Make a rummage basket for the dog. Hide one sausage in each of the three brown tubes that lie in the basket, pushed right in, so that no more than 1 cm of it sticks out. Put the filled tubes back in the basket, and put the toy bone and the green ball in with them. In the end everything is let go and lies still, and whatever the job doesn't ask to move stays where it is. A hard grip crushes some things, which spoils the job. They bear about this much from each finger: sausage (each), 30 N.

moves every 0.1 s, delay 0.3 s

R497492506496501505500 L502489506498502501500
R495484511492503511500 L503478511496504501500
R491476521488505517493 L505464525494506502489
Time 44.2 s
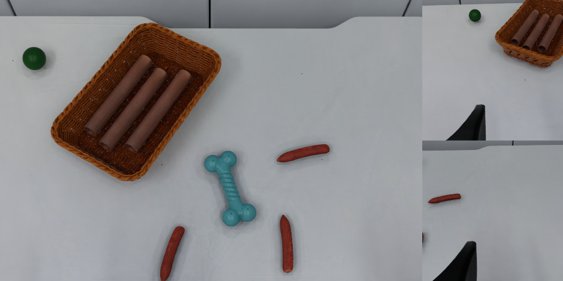C563 R589660283497544590600503502100 L440663281500550586600500500100

R488473528485507521493 L508456536493508502489
R485475537483508522492 L509456549492510503488
R484478542482509521495 L511459556492511503493
R482485547482510520494 L511468565492510502489
R481490550482511519500 L512475571492510502492
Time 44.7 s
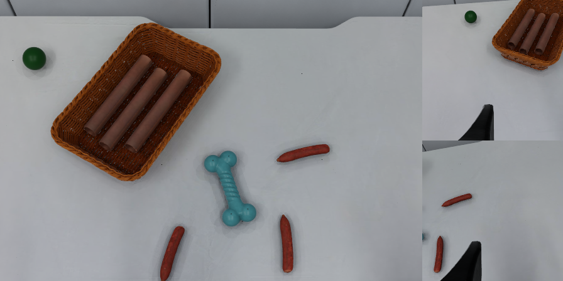C563 R586651291492558581597523493092 L441650291504559581600503493086

R480497554481514518493 L513485576492510501490
R481502557481514516495 L513493579493510501493
R477511560480515516493 L515504579493509501491
R474518560480515516495 L516511579493509501493
R472526559480515514494 L516520577493508501491
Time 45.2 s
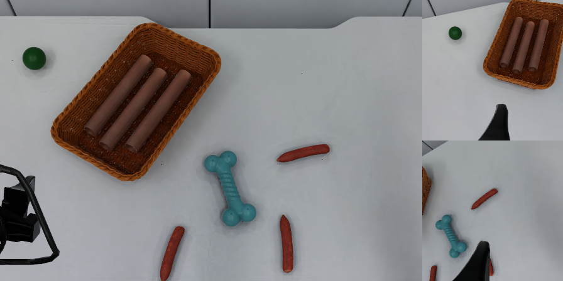C563 R579646313487575565585542468083 L444641320511570570598505479070

R472533557480515513500 L517526575494508501494
R472538552481515511494 L518533570495508500492
R472542549481516510500 L518539567495508500494
R472547544481516508494 L518546563495507500492
R472551541482516507500 L519550560495507500494
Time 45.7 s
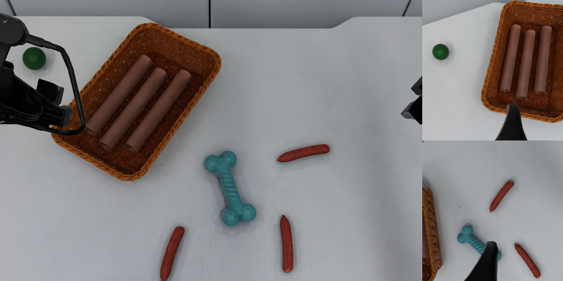C563 R568658339484588544567543439074 L449651353516579560594505467056

R473555535482515506495 L519555555495506500492
R474558531483515506500 L519558551495506500495
R474561526483515505495 L519562545495506500493
R475563522483515504500 L519565541495506500495
R476562517484515502495 L519566535496506500493
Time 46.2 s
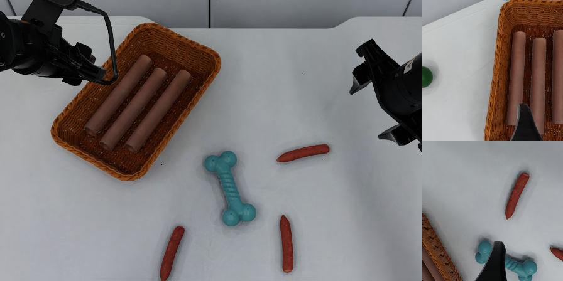C563 R557681357483596524548530417066 L454675377520584550591503459044

R478561513485514502500 L519567531496506500495
R482550508488511501500 L516555522497505500495
R486540504490509501500 L514544516498504499500
R492521501494505500500 L510522509
R496508500497503500500 L508507506
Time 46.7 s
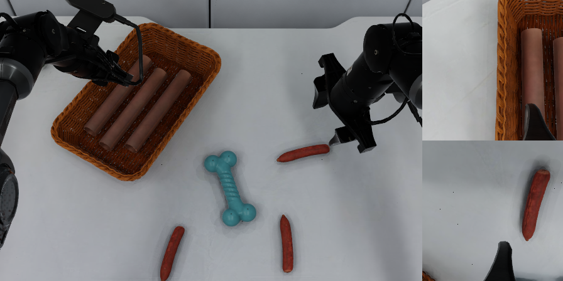C563 R548707364483598507530512405060 L459704391522589541587501451034

R498501499 L506498503
R499499498 L506496503
R499500498 L506496502
R499500498 L506497502
R499500498 L505498501
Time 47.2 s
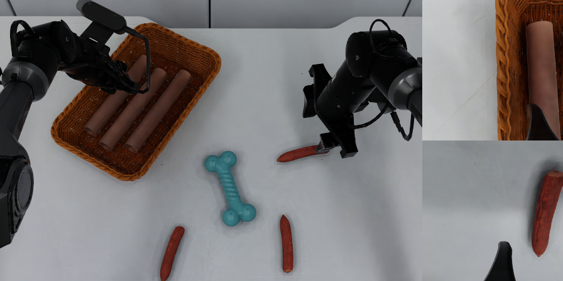C563 R546712365484599504525508404060 L460710393523589540586500450033

L503499500
hold
hold
hold
hold
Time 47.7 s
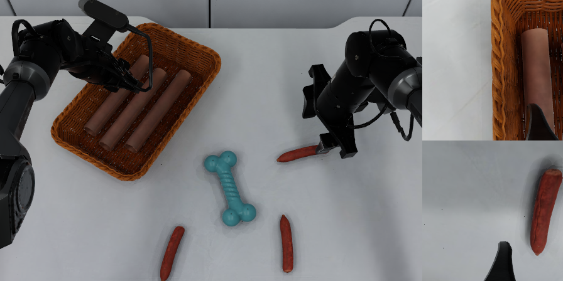C563 R546712365484599503525508404060 L461710393524588540586500450033

R504509500498500500487 L502509503
R509517501497500499487 L504517506
R514527501495500498478 L506527510
R518532501494500498484 L508532511
R515528502496500498490 L508527508
R511523501 L508521505
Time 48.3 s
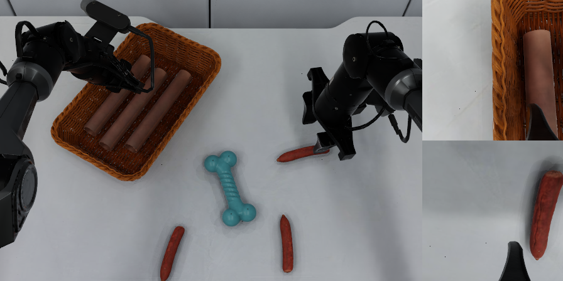C563 R547717365484599500525504403041 L462714395524588540586500450033

R506518502 L507516503
R503517503 L507514503
R503513503 L505510502
R503509502 L503505501
R503505502 L501501501
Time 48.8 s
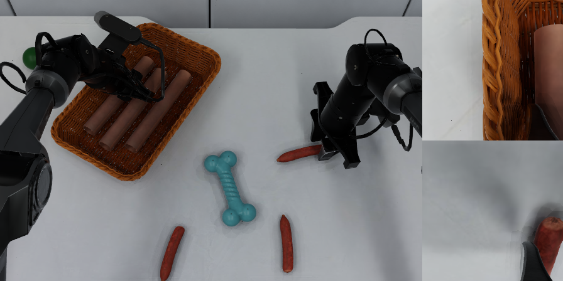C563 R550726364486599495524499403031 L465723396524588540586500449033

R503503502
R503503501
R503503501
R503502501
R502501501
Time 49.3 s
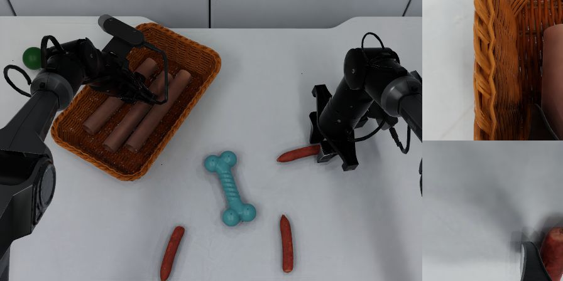C563 R550728364486599496524499403031 L466725397524588540586500449033

hold
hold
hold
hold
R503499501
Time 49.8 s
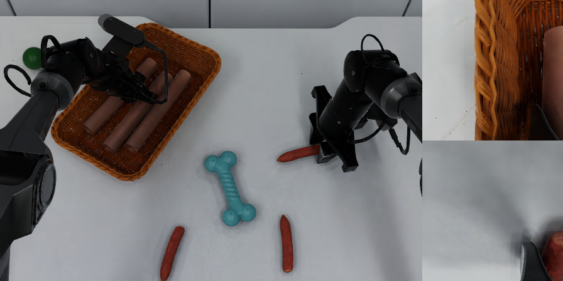C563 R550728364486599496525500403031 L466725397524588540586500449033

R505499501
R505499501500500500495 L500500500499500500495
R504499501500500500495 L500500500500500500495
R502499501500500500492 L500501499499501500492
R501499501500500500492 L500501498499501500492
R500499501500500500492 L500501498499500500492
R500499501500500500492 L500501499499500500495
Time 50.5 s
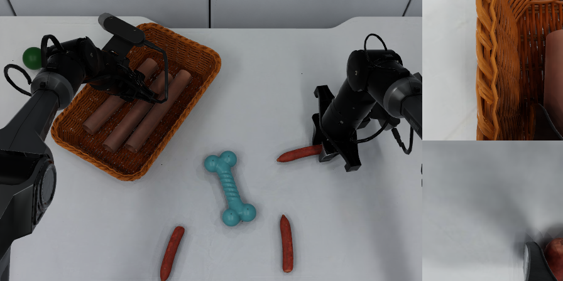C563 R552728365486599496525500403025 L466724397524588541586500449027

R500499501500500500492 L500501499499500500495
R500499501500500500493 L500501499500500500506
R500499501500500500495
hold
hold
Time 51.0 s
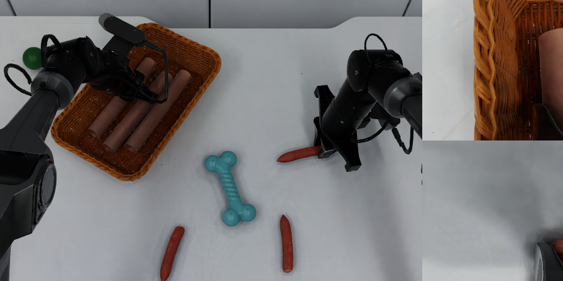C563 R552728365486599496525500403012 L466725397524588540586499449026

hold
R501495499 L499489498
R501489499500500500500 L498478497
R501479499502500501500 L499462494500501501500
R500471500503500501500 L499448492500502501500
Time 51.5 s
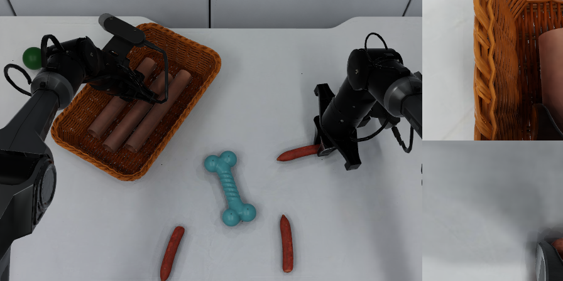C563 R551728365486599497525501403012 L466724397524588540586499449026

R495463498506501501500 L513451479500511501500
R489461494507501501500 L527460465499519501500
R483461489509502502500 L540476450499527502500
R475461487511503502500 L548486441498532501500
R472466488512503503500 L548490437499534500500
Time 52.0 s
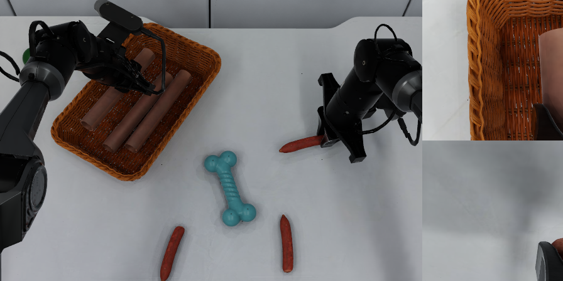C563 R551717365484599501525505403012 L468710391527589537582500442026

R472470488511503503500 L546489435500534499500
R474479491508502502500 L540488436502533498500
R476486492506502501500 L537488436502532497500
R478493495504501501500 L528489447502526497500
R481496496 L521490458502521497500
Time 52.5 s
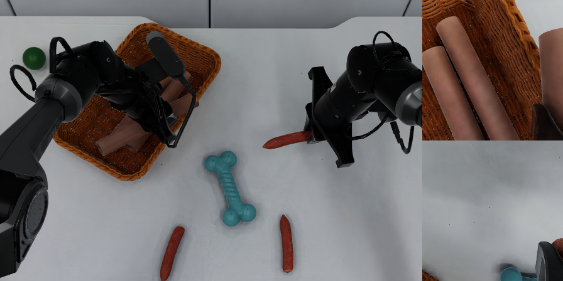C563 R542704359482597514522518404011 L487707366539590519548498412026

R488497498 L512492476502512498500
R493498500 L507493489501506498500
R497498501 L504494496
R498498502 L502494498
R497498501 L502494498
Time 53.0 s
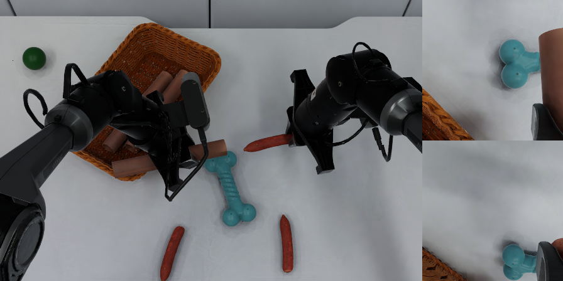C563 R535703357481597516521520404011 L495705350545588510524499403026

R497498501 L502495499
R498498501 L502496499
R499498500 L501497499
L501497500
L501498500
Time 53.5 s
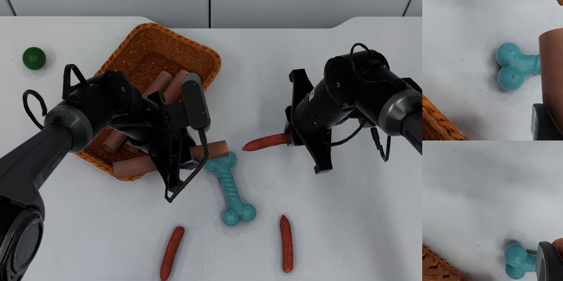C563 R535703358481597517521521404011 L495704350546588510524499403026

hold
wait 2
R494499499
R489498499
R485497499
R484497499
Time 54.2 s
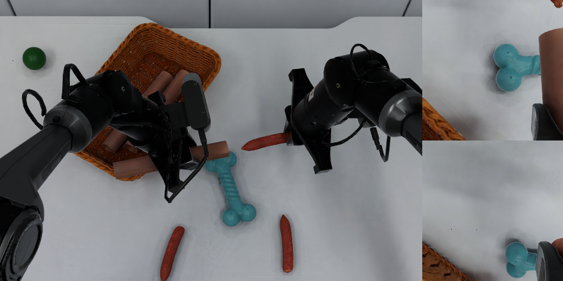C563 R535703358481597518521521405011 L495703350547588510523498403026

R485500498
R486503496
R484504496
R482503495
R480503495
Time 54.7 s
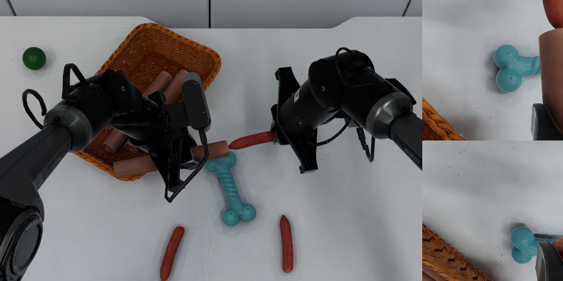C563 R529701357480596520521523405011 L496703350547588510523499403026

R478502494
R477502494
R477502495
R480502496
R483501496
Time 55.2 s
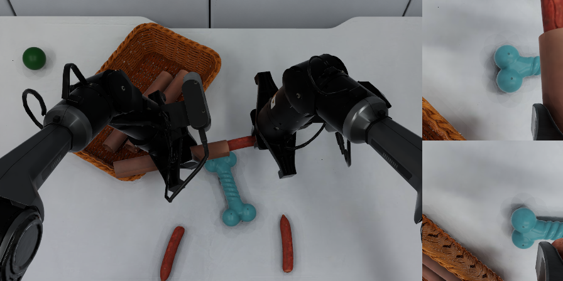C563 R520701355481596519521523405011 L496703350547588510523499403026

R490501497
R494501499
R498502500499501499515
R500502500498501499515
R508503501498500501509
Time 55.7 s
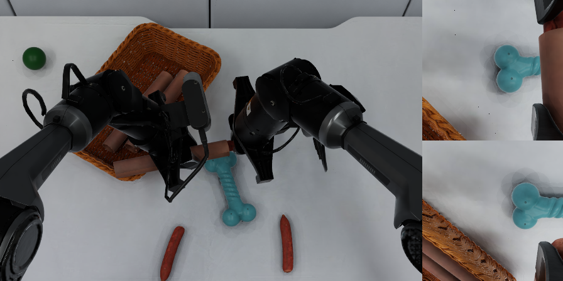C563 R513701354481596519521523405011 L496703350547588510523499403026

R517506501498499503500
R522507501497498505500
R525506504498499507500
R515502504499499506495
R506499503500500504495
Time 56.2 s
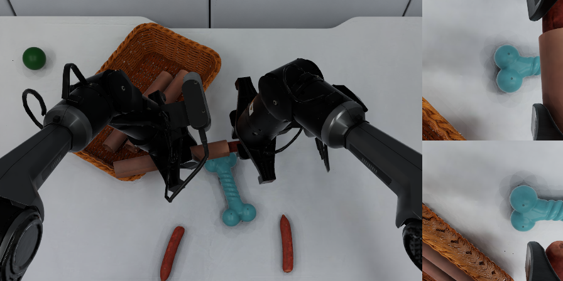C563 R517703353480596517521521405025 L496703350547588510523499403026

R500499501500500502492
R498498500500500502492
R498499500500500501492
R498499500500500501494
R499499500500500501495
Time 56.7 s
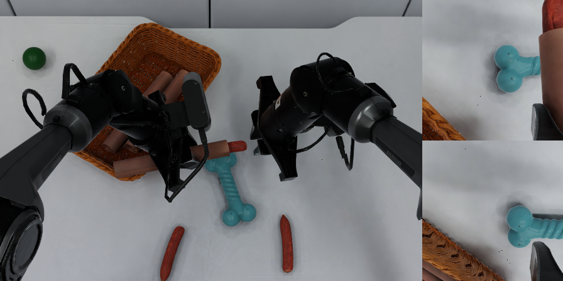C563 R522704355476596516520521404015 L496703350547588510523499403026

hold
hold
hold
hold
hold
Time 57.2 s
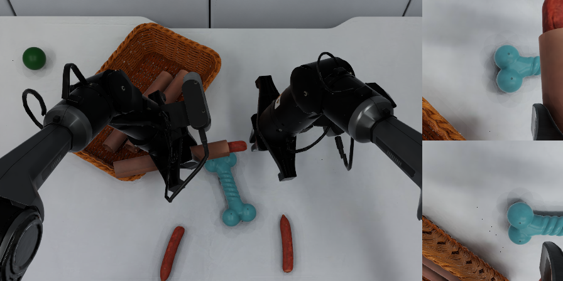C563 R521703355475595516520521404006 L496703350547588510523499403026

R499500500500500500495
R497500500500500500495
R494500499
R490500498
R484500497
R479500497501500500506
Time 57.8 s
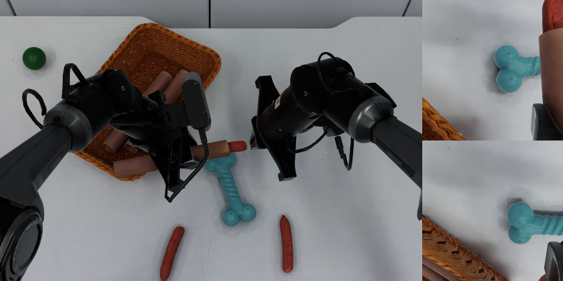C563 R521703355475595515520521404000 L496703350547588510523499403026

R478501497
R479503497
R483503498
R486503498
R492503499
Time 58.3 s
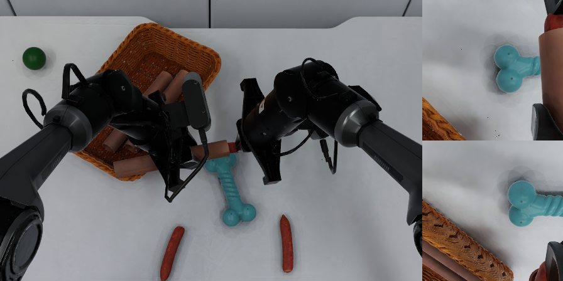C563 R513702353473595516520522405000 L496703350547588510523499403026

R495503500
R496503499
R496503498
R496503498
R496503498
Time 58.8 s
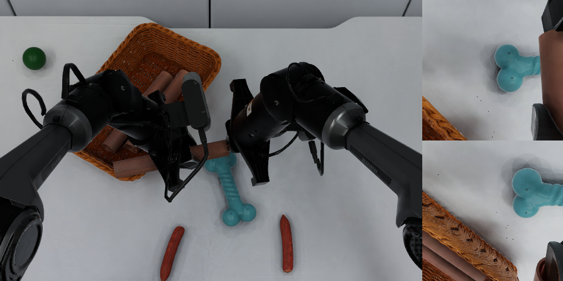C563 R511703353474595517520523405000 L495703350547588510523499403026

R496502497
R496502497
R497501498
R498501498
R498501498
R498501498
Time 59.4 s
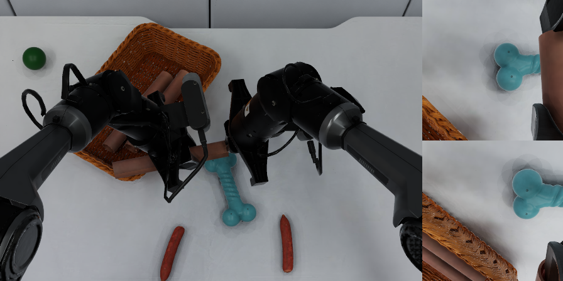C563 R511703353475595517520522405000 L495703350546588510523499403026

R498501498
R498500498
R499500499
R499500499
R499500499
R499500499
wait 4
R506500501 L493496506500497500500
R514500502 L485494512500494501500
R511504494500491497514 L477497533499485502500
R509505487501482495510 L469501554499476503500
R494506477503473493515 L462508566499469503500
R482506469504469491510 L454515569498466504500
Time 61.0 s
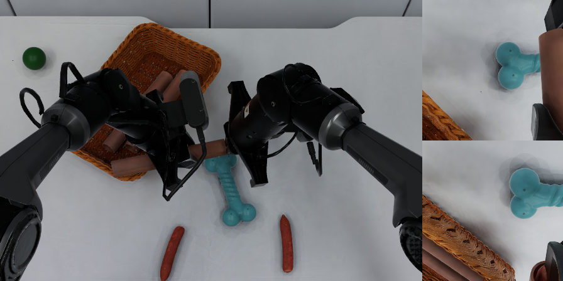C563 R511704352475596515523521405005 L494702353546588512527499404026

R476507464505466490518 L448518570498464504500
R476509463505465489513 L445518569499464503500
R479509465505465489518 L444519564500465502500
R481508466506465489513 L443521559501467501500
R485506469506467490516 L455530543501476501500
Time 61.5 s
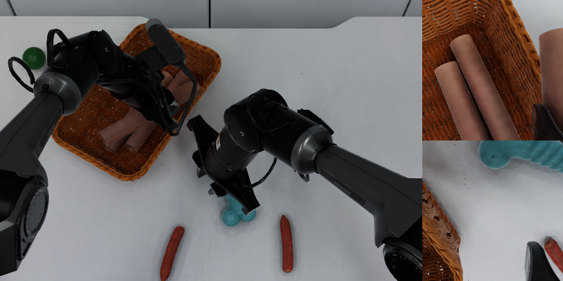C563 R499707336477597507562520425031 L482704380536589529565498424026

R488506472506469490511 L467539529501484501500
R493504482505475492510 L478540516501491502500
R498502490505481494506 L485537509500495502500
R504500501504490496500 L488528506501497502500
R509499509503496497500 L489522505501498502500
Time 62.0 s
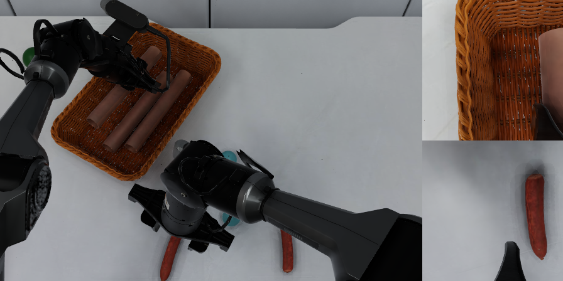C563 R487711317485599503592515462055 L469716395527588539584498447026

R511498514503499498500 L489514504501498502514
R511498515503500498500 L489510502500499502506
R511498515503500498500 L489507501
R511498515502501498500 L489506501
R509498512 L487496498
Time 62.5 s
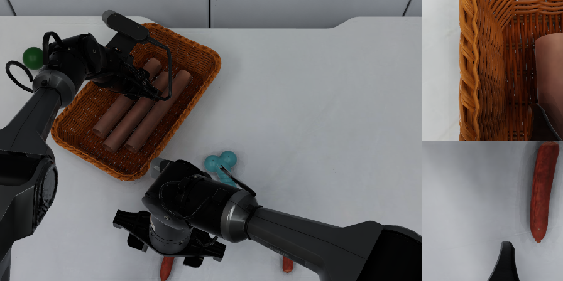C563 R485711314487599503595514472057 L469722397526588540586498449035

R507498509 L485487496
R503498505 L494477487500499505500
R501498502 L502468480501498506500
R499498500 L516472472502498508500
R499498500 L531479468504498508500
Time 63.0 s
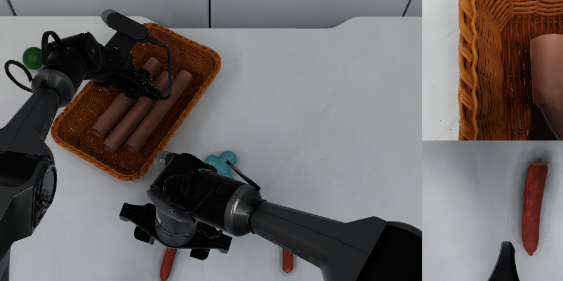C563 R488712318489599505595512471057 L468719396526588540586498448033

R499498500 L530488472504499507500
L523493478504500506500
L507496489503499504500
L496497497503498503500
L491499501502498502500
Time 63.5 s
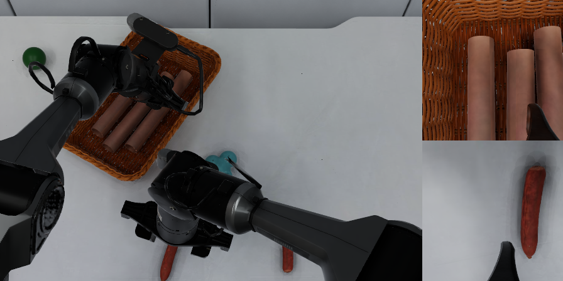C563 R488711318489599505595512471057 L482710384518589542585507448033

L490499502
L490499502
L490499502
L492500502
L495500502
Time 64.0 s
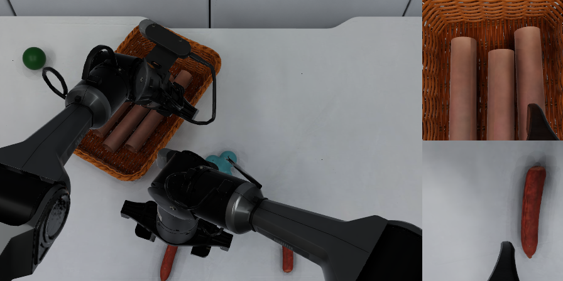C563 R488711318489599505595512471057 L483709382517588544585509449033

L497500501
hold
hold
hold
R500509506500499500490 L502508505
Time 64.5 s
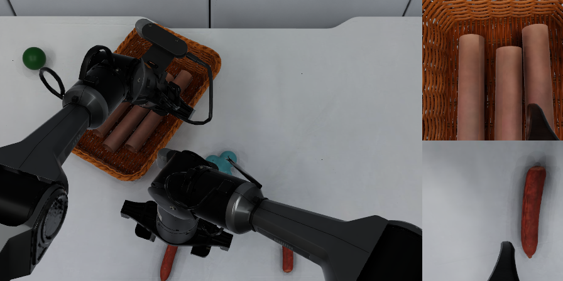C563 R488711318489599505595512471057 L481709383516588545586511449033

R501518513500499500490 L503516509
R501529521500499500481 L505525514
R502537526500500500485 L506533516
R500536523500500501488 L505530513
R499531516500500501495 L504525510
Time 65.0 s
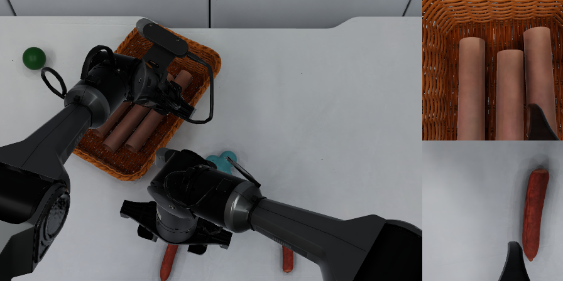C563 R488714320489599505596511473042 L482712385516588545586511449033

R497526509 L502520508
R495524504 L502518507
R496517502 L502513505
R497511502 L502509503
R498507502 L501505502
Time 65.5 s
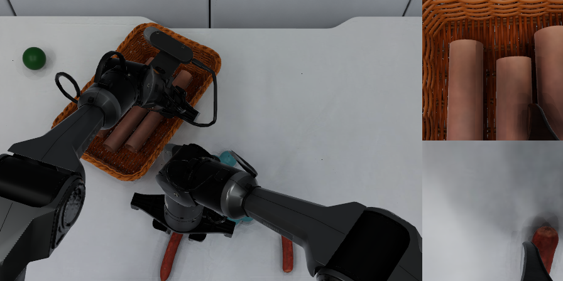C563 R490725326490599504596510473031 L483722389515588545586511450033

R498506501 L501503502
R498506501 L501503501
R498506501 L501503501
R499505501 L501503501
R500503501 L501503501
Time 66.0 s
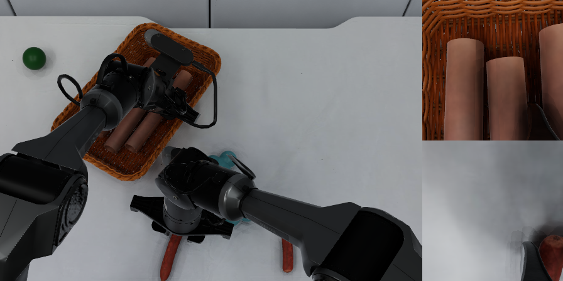C563 R489727327490599504596511473031 L483723389515588545586511450033

hold
hold
hold
hold
R501501499500500500495
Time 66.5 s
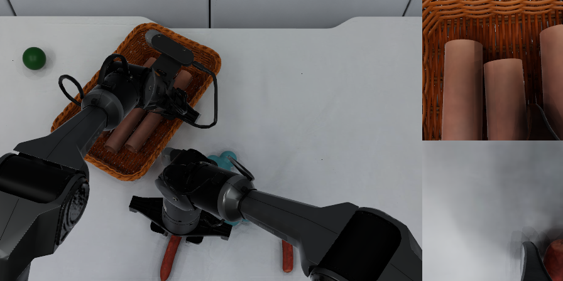C563 R488728327489599505596512473031 L483724389516588545586511450033

R501501499500500500495
R501501499500500500492
R500499500500500500492
R500499500500500500492
R500499500500500500492
R500499500500500500492
R500499500500500500493
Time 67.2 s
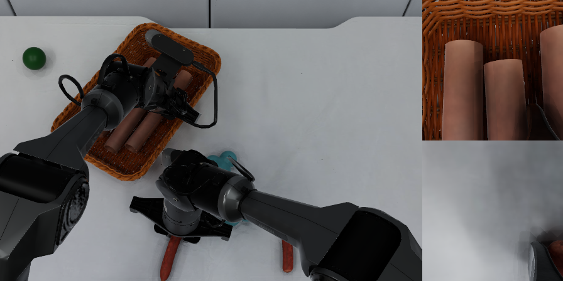C563 R489728327489599505596512473019 L483724389516588545586511450033

R500499500500500500495
hold
hold
hold
R501487500 L500500500500501500495
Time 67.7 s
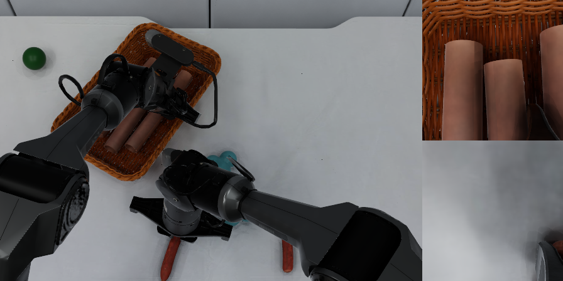C563 R489728327489599505596512473012 L483724389516588545586511450033

R502475500 L500500499500501500495
R513465516502508502500 L500500499500501500492
R524459531504516504500 L500499499500500500492
R539464547505525506500 L500489498500500500492
R551472555506530507500 L499479497500500500495
R557478557507531507500 L499464496500500500495
R559479556509531508500 L498452494500500500506
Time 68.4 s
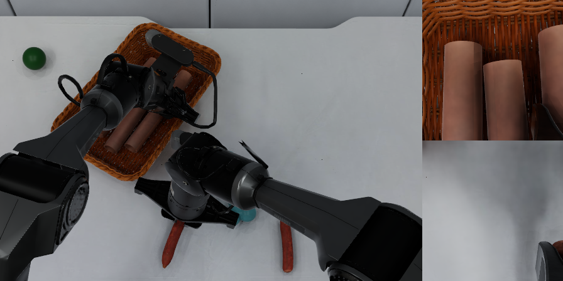C563 R494716334485599509591517461011 L483724389516588545585511449026

R561478552510531508500 L499449487498503500500
R563477549510531509500 L501450481496505500500
R562477542510529509500 L508469462491514499500
R560477536510528508500 L515487445487521497500
R531482520508520506500 L520499432485526494500
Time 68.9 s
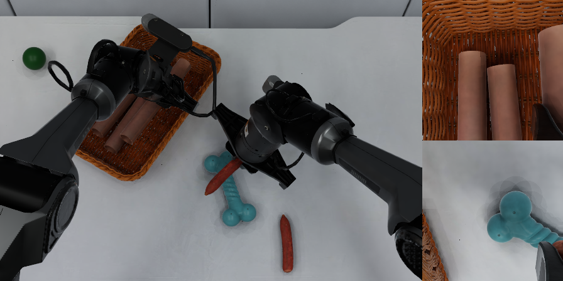C563 R520708355483595525562530428011 L483709386517589543584509447026

R503488506506513504500 L523504427484529491500
R489493499504506502500 L525500429487529488500
R490496498502502501500 L526494432490528486500
R496496500 L521490445494522487500
R498496502 L517489456496517488500
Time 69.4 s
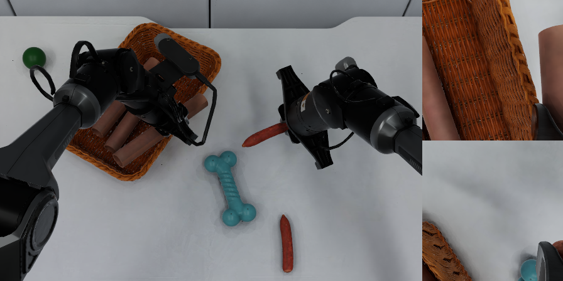C563 R532703362485591538537540416011 L490706363536592517563490423026

R498496502 L511491473497510492500
R499496502 L506494485498506496500
R498496502 L503496492498503498500
R498497501 L501497493
R498498501 L501497494
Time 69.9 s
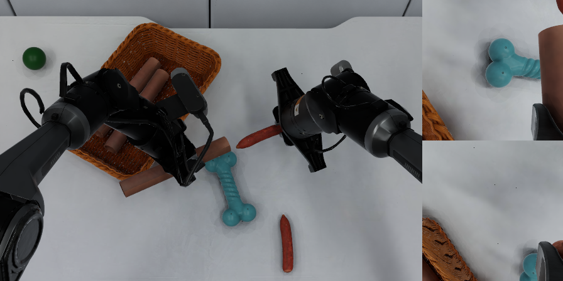C563 R532703362485591538536541416011 L496704349550586504543479412026

R499498501 L501497494
L501497495
L501498497
L500499498
hold
